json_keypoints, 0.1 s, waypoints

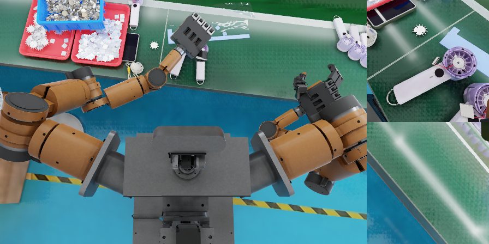R 345 -558 140, 79 -1 -61, -1 100 -3, 91, tips -95 -65 156, -133 -160 151, -109 -180 149, -37 -91 43, -19 -109 35. L 518 -62 116, 21 6 -98, 98 -7 21, 39, tips -93 75 148, -106 126 144, -71 132 147, -37 90 43, -18 109 35. Camera -154 20 1358, 23 -1 -97, 0 -100 1
{"right": {"points": [249.7, -557.2, 213.3, 345.1, -614.1, 141.4, 344.0, -502.7, 138.2], "thumb": [-94.6, -64.7, 156.3], "index": [-133.1, -159.5, 151.1], "middle": [-109.1, -180.3, 149.0], "ring": [-37.4, -90.6, 42.6], "little": [-19.0, -109.2, 34.8]}, "left": {"points": [492.1, -69.1, 233.5, 546.5, -64.3, 122.5, 488.5, -60.3, 110.2], "thumb": [-92.8, 74.8, 148.1], "index": [-106.4, 126.1, 144.2], "middle": [-71.3, 131.8, 147.4], "ring": [-36.7, 90.5, 43.1], "little": [-18.5, 109.2, 35.0]}}

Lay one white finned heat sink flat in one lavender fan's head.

{"right": {"points": [249.8, -557.2, 213.3, 345.2, -613.8, 141.4, 344.1, -503.0, 138.2], "thumb": [-94.5, -64.7, 156.3], "index": [-133.2, -159.5, 150.6], "middle": [-108.8, -179.8, 148.6], "ring": [-37.6, -90.7, 42.3], "little": [-19.2, -109.3, 34.3]}, "left": {"points": [490.9, -90.7, 224.4, 539.5, -85.2, 111.1, 483.2, -79.7, 101.8], "thumb": [-92.7, 74.5, 148.3], "index": [-106.2, 125.6, 143.6], "middle": [-70.7, 131.0, 147.1], "ring": [-37.1, 90.7, 42.3], "little": [-18.7, 109.4, 34.6]}}
